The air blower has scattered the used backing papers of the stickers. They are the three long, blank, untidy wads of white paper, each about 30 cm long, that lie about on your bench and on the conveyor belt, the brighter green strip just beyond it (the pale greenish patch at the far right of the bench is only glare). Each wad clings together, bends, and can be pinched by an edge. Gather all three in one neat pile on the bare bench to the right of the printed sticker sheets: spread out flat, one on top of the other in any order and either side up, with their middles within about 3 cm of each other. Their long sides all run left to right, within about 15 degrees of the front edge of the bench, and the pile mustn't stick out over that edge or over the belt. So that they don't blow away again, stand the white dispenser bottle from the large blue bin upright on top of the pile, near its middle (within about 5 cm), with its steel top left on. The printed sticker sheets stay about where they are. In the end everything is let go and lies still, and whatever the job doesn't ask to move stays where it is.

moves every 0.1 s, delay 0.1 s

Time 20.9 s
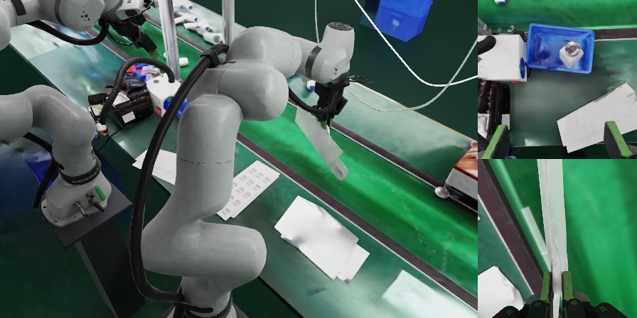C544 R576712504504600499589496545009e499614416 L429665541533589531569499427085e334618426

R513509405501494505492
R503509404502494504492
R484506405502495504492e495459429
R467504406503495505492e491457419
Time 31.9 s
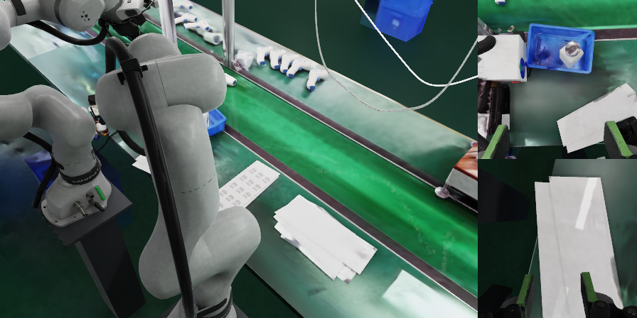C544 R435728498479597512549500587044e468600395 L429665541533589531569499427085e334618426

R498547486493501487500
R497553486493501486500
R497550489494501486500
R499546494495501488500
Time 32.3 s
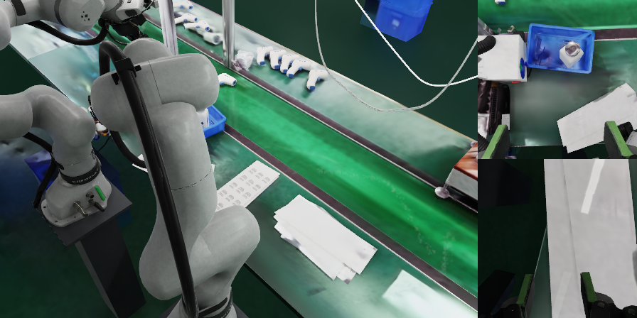C544 R435739492488599505548501587044e464603399 L429665541533589531569499427085e334618426

R500541500496501489500
R501535504497501490500
R502526508499501492500
R502523510500501494500
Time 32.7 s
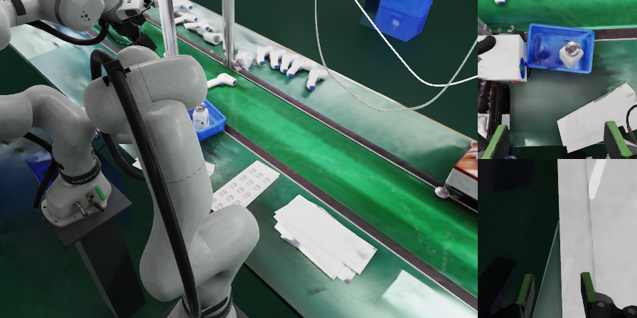C544 R434750488496600500548502588044e459607403 L429665541533589531569499427085e334618426

R502520511501501495500
R502518511501501496500
R501517510501501496500
R500516510501501497500
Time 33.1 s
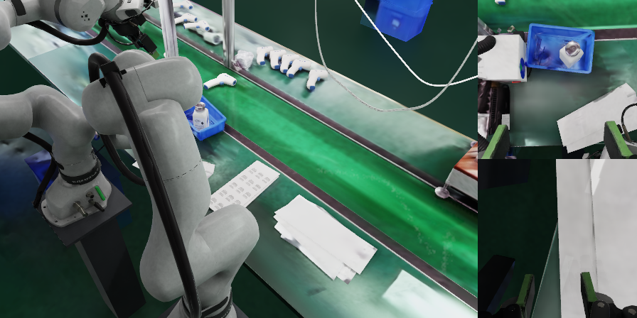C544 R435754488498600499548502588044e456609406 L429665541533589531569499427085e334618426

R499516510501501497500
R498516509
R497516509
R496513509
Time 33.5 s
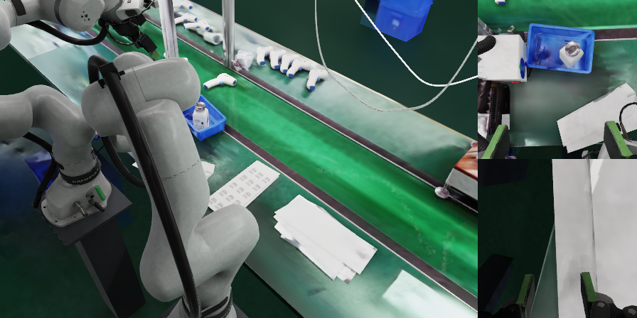C544 R436757488499600499548501588044e455611407 L429665541533589531569499427085e334618426

R496510509
R496508509501502499460
R496506508501502499460
R496506508501502499460
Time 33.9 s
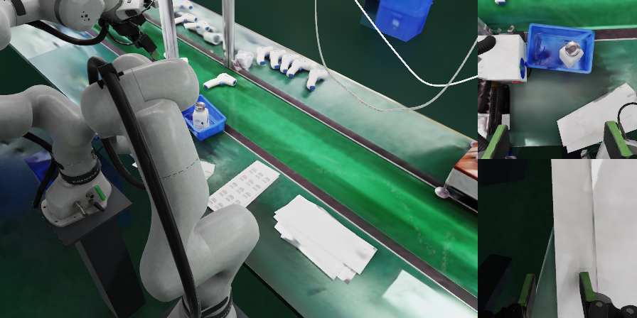C544 R435758488500600500548500588037e455612408 L429665541533589531569499427085e334618426

R497506507500502499468
R498505505500501499477
R499504502500500499485
R500504499500500499491
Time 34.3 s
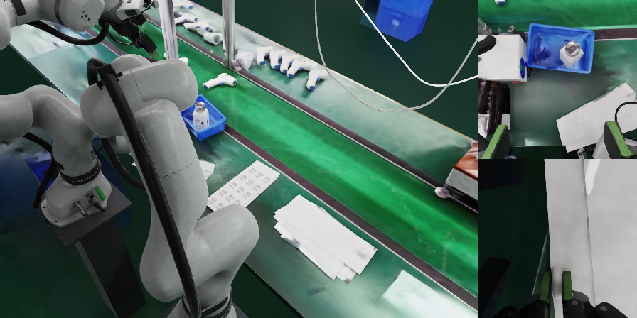C544 R435759491500600501549500587009e454613409 L429665541533589531569499427085e334618426

R500504499500500499491
R500504499500500499491
R501504499
R501504499
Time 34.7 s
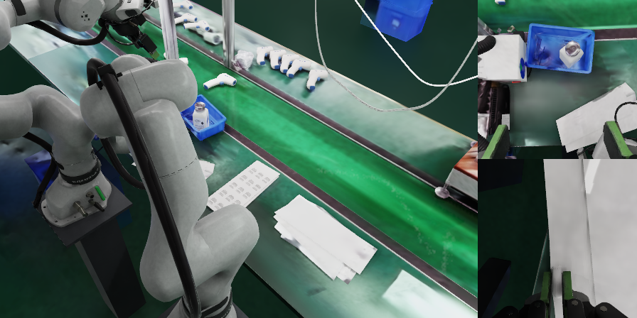C544 R434759491500600501550499587009e454613409 L429665541533589531569499427085e334618426

R501504499
R501503499
R501503499
R501503499
R501504499
R501504499
R501504498
R501503498
R501503498
R501503498
R502497499
R502491499
R505475500499499499491
R507459500
R514437499
R520420496498498499491
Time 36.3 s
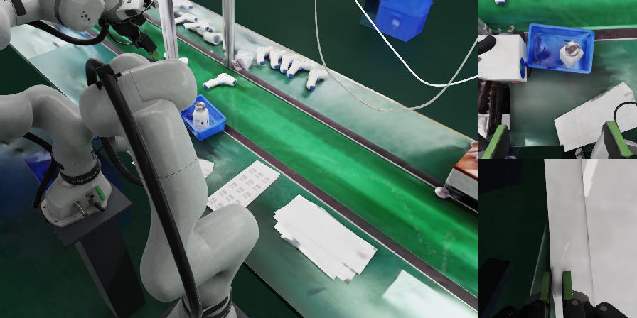C544 R434755493501600501550499587009e455612407 L429665541533589531569499427085e334618426

R529410492
R536407488
R545411484
R550416481
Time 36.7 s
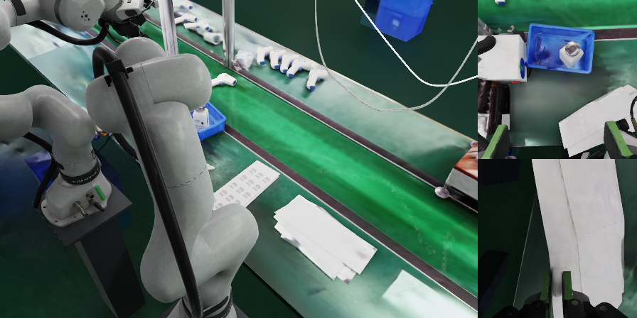C544 R440733496501600502549498587009e463603398 L429665541533589531569499427085e334618426

R564433480498501500491
R576448481498503501491
R589470482498504501491
R595485484497503501491
